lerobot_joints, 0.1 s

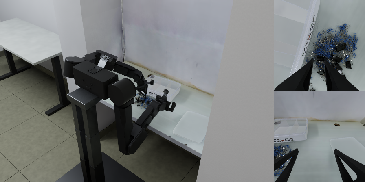R joints 1 5 -2 -113 -5 0 43, 443 -231 120, 93 0 -36, 0 -100 1, 99. L joints 71 -22 -100 75 73 -9 -47, 497 26 45, 15 -34 -93, -92 -39 0, 31. Camera -818 -1002 1214, 63 53 -56, 65 -76 0
{"right_j1.pos": 1.5, "right_j2.pos": 5.3, "right_j3.pos": -1.9, "right_j4.pos": -113.4, "right_j5.pos": -5.1, "right_j6.pos": -0.2, "right_j7.pos": 43.0, "right_grip.pos": 99, "left_j1.pos": 70.9, "left_j2.pos": -21.9, "left_j3.pos": -99.8, "left_j4.pos": 75.1, "left_j5.pos": 72.9, "left_j6.pos": -9.3, "left_j7.pos": -47.5, "left_grip.pos": 31}

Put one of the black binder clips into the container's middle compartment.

{"right_j1.pos": 1.5, "right_j2.pos": 5.3, "right_j3.pos": -1.9, "right_j4.pos": -113.4, "right_j5.pos": -5.1, "right_j6.pos": -0.2, "right_j7.pos": 43.0, "right_grip.pos": 99, "left_j1.pos": 72.0, "left_j2.pos": -20.2, "left_j3.pos": -100.9, "left_j4.pos": 74.4, "left_j5.pos": 73.2, "left_j6.pos": -8.8, "left_j7.pos": -51.5, "left_grip.pos": 26}
